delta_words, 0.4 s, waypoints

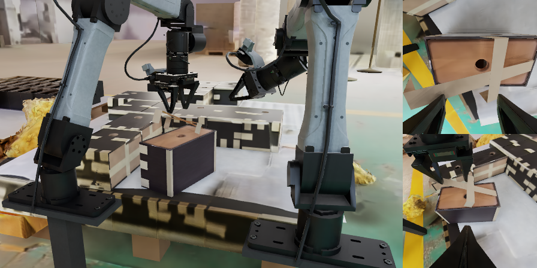R 84 167 859, -73 52 44, 58 14 80, 0. L -64 205 909, -2 100 -2, 58 3 82, 64. Camera 430, 0 30 95, 100 0 0

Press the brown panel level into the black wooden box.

R right 0 tipaway 0 L left 5 down 10 tipaway 3 tipright 3 open 1
